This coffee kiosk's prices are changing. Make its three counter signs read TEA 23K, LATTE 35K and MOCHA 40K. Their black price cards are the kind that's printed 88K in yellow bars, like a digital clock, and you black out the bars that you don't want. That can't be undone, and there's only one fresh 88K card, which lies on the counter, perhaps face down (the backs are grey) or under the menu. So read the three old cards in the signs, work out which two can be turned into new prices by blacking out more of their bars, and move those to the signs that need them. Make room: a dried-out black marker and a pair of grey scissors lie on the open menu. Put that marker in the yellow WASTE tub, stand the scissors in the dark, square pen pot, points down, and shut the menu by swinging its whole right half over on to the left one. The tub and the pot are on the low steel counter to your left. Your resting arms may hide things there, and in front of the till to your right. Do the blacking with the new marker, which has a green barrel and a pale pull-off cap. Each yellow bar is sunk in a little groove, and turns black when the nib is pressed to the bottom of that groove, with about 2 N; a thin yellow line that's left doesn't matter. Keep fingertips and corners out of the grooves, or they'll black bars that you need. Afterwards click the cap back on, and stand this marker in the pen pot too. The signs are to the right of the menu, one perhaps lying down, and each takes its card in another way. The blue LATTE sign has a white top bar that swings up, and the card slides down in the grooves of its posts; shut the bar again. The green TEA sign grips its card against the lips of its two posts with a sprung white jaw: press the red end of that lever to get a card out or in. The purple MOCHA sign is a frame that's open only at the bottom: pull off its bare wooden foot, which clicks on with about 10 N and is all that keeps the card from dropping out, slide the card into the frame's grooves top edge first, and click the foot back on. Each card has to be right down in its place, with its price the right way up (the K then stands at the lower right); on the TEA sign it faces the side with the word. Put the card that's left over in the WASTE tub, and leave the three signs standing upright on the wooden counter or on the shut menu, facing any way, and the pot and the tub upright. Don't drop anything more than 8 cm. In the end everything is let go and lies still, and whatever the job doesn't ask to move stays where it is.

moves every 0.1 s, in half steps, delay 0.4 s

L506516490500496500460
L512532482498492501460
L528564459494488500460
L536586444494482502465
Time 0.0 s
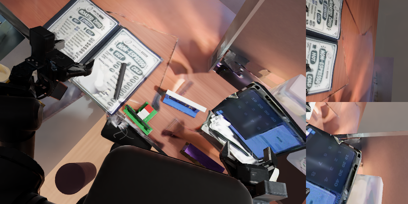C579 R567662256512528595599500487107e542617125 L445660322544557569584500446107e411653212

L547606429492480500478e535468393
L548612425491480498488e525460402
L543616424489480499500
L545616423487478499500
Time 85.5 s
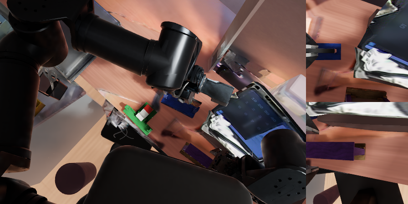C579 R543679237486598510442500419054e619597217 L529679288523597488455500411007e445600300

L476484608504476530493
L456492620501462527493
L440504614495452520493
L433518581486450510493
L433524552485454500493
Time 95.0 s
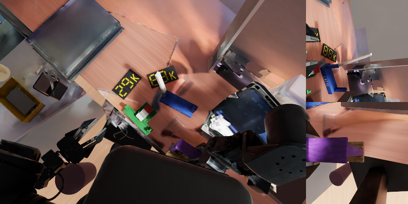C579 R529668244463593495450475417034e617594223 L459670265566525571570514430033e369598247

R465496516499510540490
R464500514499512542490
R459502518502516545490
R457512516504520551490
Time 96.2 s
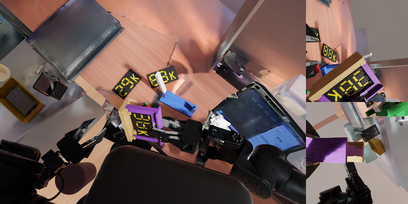C579 R500664264406510531468448421034e613622200 L459670265566526571570514430033e369598247

R470550504513544523490 L509498510
R478536504509532516490
R484524502505520511490
R495508504504510505490
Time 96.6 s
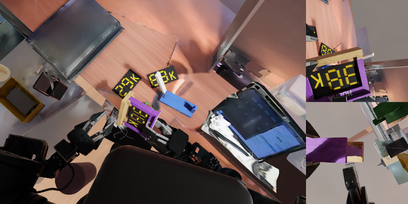C579 R495674267422483561453451427034e595643192 L465673271566526571570514430033e370602247

R497502503
R501496502
R501496504
R501496504
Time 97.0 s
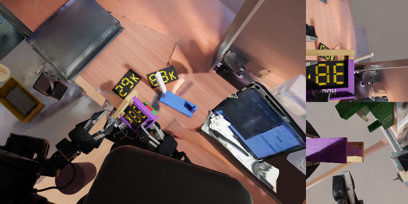C579 R491680267438472573444450434034e577654187 L465673272566526571570514430033e370602247

R501496504
hold
hold
hold
L511504509
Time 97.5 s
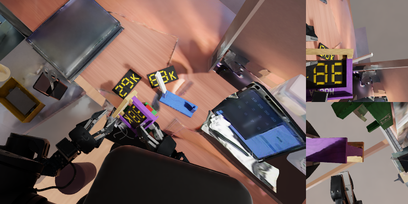C579 R491680267439472574444450434034e576654187 L466672272566525571570514430033e370602247

L520510519
L528510527
L529512531
L527510532
L523508529
L513504515500500500467
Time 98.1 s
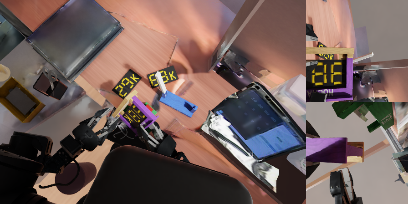C579 R491680268439472574444450434034e575654187 L468674274566526571570514430033e370605246

L504500505500500500467
L500502500501500502478
L499500498501500502487
L499500498500500500487
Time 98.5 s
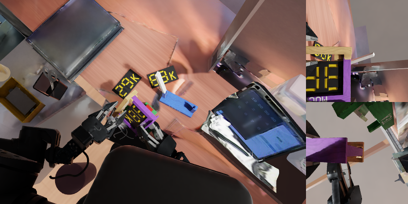C579 R491680268439472574444450434034e575654187 L473676280566526571570514430028e372609247

L499500498500500500487
hold
hold
hold
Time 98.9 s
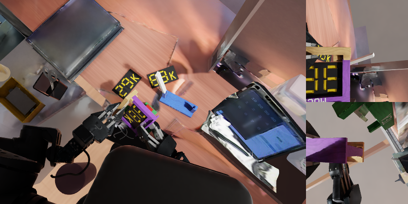C579 R491680268439472574444450434034e575654187 L474676280566526571570514430013e372609247

hold
L497500503
L493500506
L484498517
L476496525
L472496533
L475496530
L484496519
L494498510
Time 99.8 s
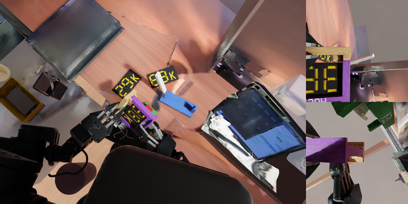C579 R491680268439471574444450434034e575654187 L472675281566526570570513430013e372608247

L499498504
L499498504
L499498504
L499498504
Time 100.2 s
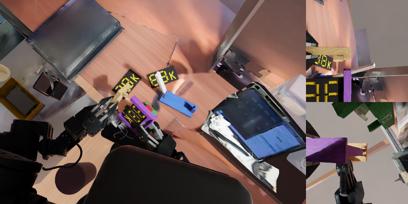C579 R491680268439471574444450434034e575654187 L468675285566526571570514430013e371604248

L499498504
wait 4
L490502515496498501490
L477502531493498504490
L474518557475490515490
L479534572459482524490
L490530577455482525490
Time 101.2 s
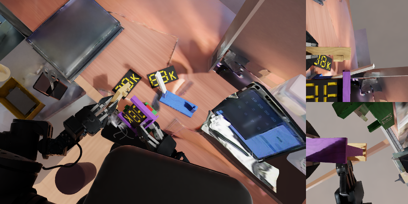C579 R491680268439471574444450434034e575654187 L468675286565526571570514430013e371603249

L491528581453482525490
L492524585453482525490
L494522591455482525490
L493522595457482524490
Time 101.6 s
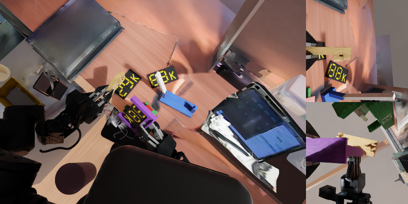C579 R491680268439471574444450434034e575654187 L461683297553552567576507435013e371598252

L492522600457482524490
L495522588464484520490
L497520578471484516490e582572562
L498528546482490511490e558548538
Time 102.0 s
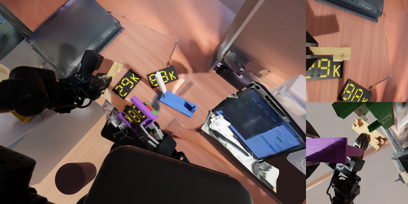C579 R491680268439471574444450434034e575654187 L457692311530584546584500445013e375602258

L505532526493496504490
L502536506
L501538498
L501524496498500501521
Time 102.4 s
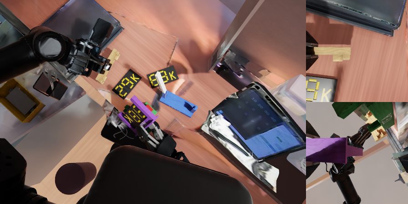C579 R491680268439471574444450434034e575654187 L455698325513596525589500455013e388617269

L500512494498500501521
L501504496500500500518
L501502496500500500506
L501502496
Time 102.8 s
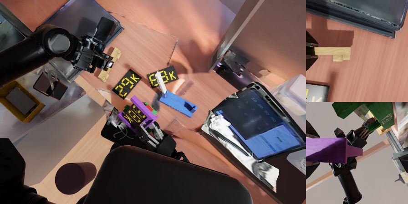C579 R491680268439471574444450434034e575654187 L455704328511597523590500456014e392621271

hold
hold
hold
hold
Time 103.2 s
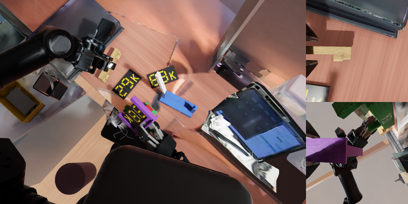C579 R491680268439471574444450434034e575654187 L455705327511597523590500456033e392621271

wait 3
L498480494
L495460489
L500444479498512486495
L508440469495524474495
L503458472497526476500
L504478478498524478500
L508490475496522478500
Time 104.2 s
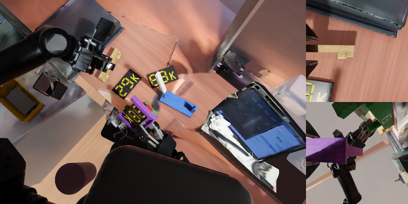C579 R491680268439471574444450434034e575654187 L455700325514597522589498454032e390619270

L509488479496520478500
L514484467494530471500
L519478457493540460500
L517480450492544457500
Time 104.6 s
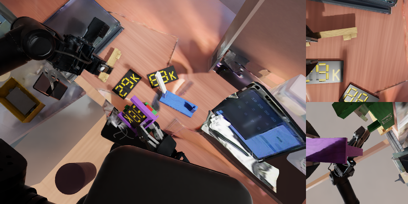C579 R491680268439471574444450434034e575654187 L458693319535593514577481439029e383611267

L517482448490544457500
L515484450491542459500
L514484453491542459500
L516484452490542457500
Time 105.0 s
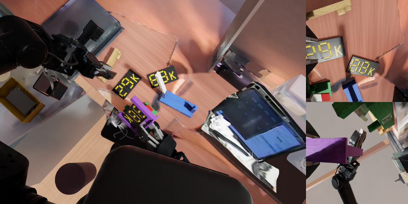C579 R491680268439471574444450434034e575654187 L462688312559581499551461424029e379607264

L520484453490542457500
L518484453490542457500
L519482455492542455500e535568501
L518484460493538458500e539570500
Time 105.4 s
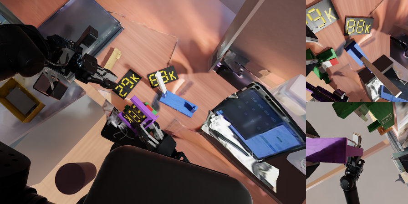C579 R491680268439471574444450434034e575654187 L466683301577557471509446416029e378608262

L519484464491534461500
L514490477494524472500
L511496489498514484500
L503496497500506494500
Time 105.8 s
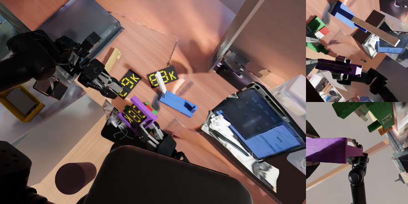C579 R491680268439471574444450434034e575654187 L470679290576529443464445424029e384618263

hold
hold
hold
hold
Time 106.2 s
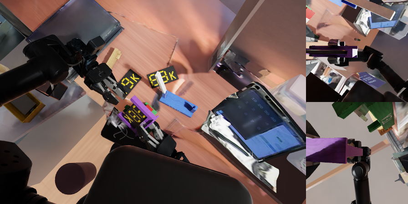C579 R491680268439471574444450434034e575654187 L473677285570514430444450434029e390627263

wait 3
L511502487
L521504471500498500500
L529506461
L530508458
L531506462
L532506464
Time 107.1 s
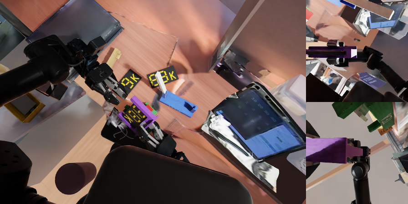C579 R491680268439471574444450434034e575654187 L474677284570515431444451433029e390627263

L519504478498500501471
L508500490498500501471
L501500496498500501482
L501500498500500500493
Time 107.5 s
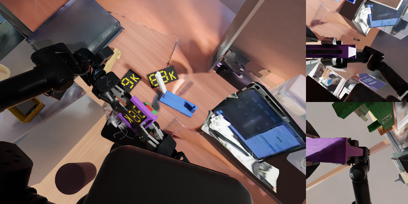C579 R491680268439471574444450434034e575654187 L480678278571515431445451433029e389628261

L501500498500500500493
L501500498500500500493
hold
hold
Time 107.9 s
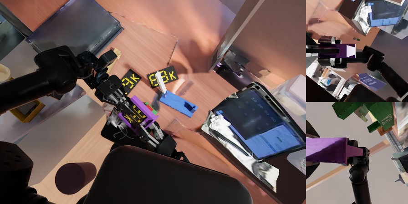C579 R491680268439472574443450434034e575654187 L482679276571515431445451433007e390628261

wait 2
L491498507
L483496515
L469494531
L460492544
L449490556
L442488562
L451490555
L462492544
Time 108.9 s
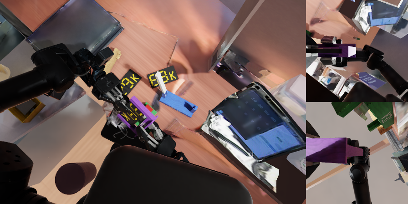C579 R491680267439471573444450434034e575654187 L478678278570514430444450434007e389627262

L480496524
L491498513
L498498507
L498498507
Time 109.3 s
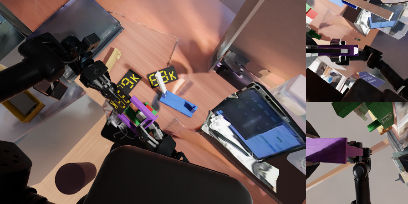C579 R491680268439471574444450434034e575654187 L468676288570514430444450434007e389625263

L498498507
L499498504
hold
hold
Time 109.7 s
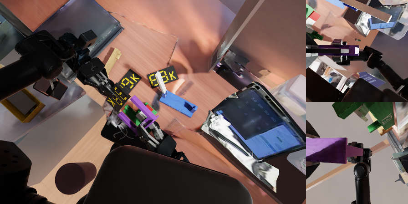C579 R491680268439471574444450434034e575654187 L467676290571515431445450433007e389625264

hold
R511488489 L492500515496496501493
R523474479 L483500530492492502493
R560484494481494484490 L500510544481472507493
R591500512465490470490 L520518550472454512493
R613498517465488458490 L526526549466448513493
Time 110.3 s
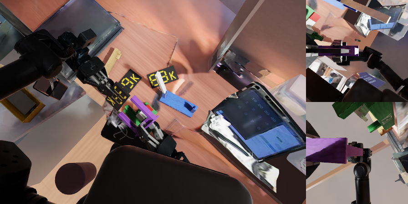C579 R492680268439471574443450434034e578653187 L466675291571515431445450433007e389625264

R600496510468484453490 L524526547464448514493
R591494500472482450490 L524528547464448514493
R584490495475482449490 L524528547466448512493
R569490493481486453490 L523526546466448512493
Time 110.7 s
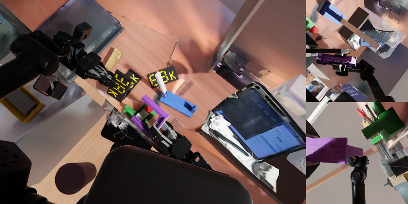C579 R504679267433494574439448441034e596642185 L468677300585510448465437430007e389626264

R559488494487488460490 L524526543466450512493
R549490491486488464490 L524526543466450512493
R549492491485488463490 L526526543464448512493
R551492482484484457490 L526526541464450512493
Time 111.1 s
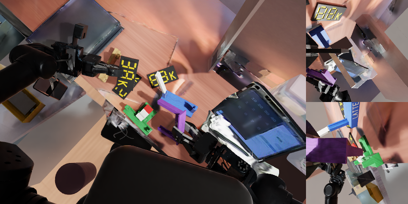C579 R521681265430534562429458443034e616618186 L473683312598510483498419442007e388627261

R556492476482480449490 L526526541466450512493
R553492467481480447490 L526524543468450511493e517542458
R546492462481478447490 L528524540467450509493e527550455
R526498443480476450490e490538555 L527522544467446507493
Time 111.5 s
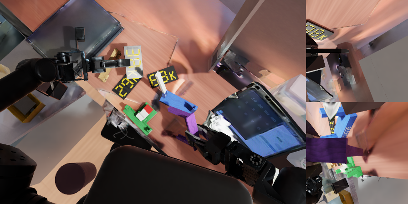C579 R531682261438561549425471441034e621606186 L478688324596520519525408469007e388630256

R510502433480476451490e480562572 L529522544465448510493
R494512425481478460490 L531518537469454509493
R493520436483480467490 L531514537473456507493
R492530465491488484490 L524520527482470503493
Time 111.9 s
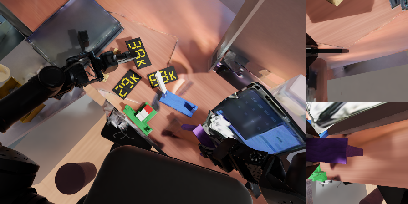C579 R543683251462588528426489434034e622603191 L482694334580537547539408505007e392637249

R493534490497494497490 L521524515490484501493
R496520495 L505540505494492502493
R498508494 L506540500
R499502496e502492508 L503528497500500500515
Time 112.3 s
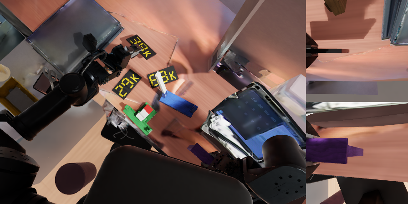C579 R544686237486598513433500426034e617614203 L486699343558554561539416537007e401646245

Re502492508 L503510497501502502515
L503500497500502500513
L501500498498502501505e505504495
Le507504494
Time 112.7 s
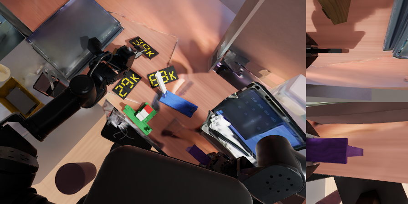C579 R544690236486598512434500425034e616616204 L487706344555556563536417542008e407650245

hold
L501504496
L501502498
L490492488
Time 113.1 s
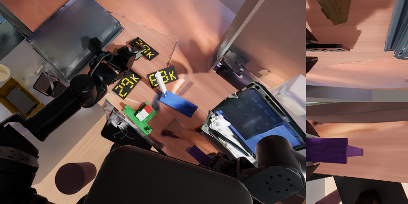C579 R544690236487598512434500425034e617615205 L487706344555556562537417542021e407650245

L482480478
L476474473
L474474472
L483486484
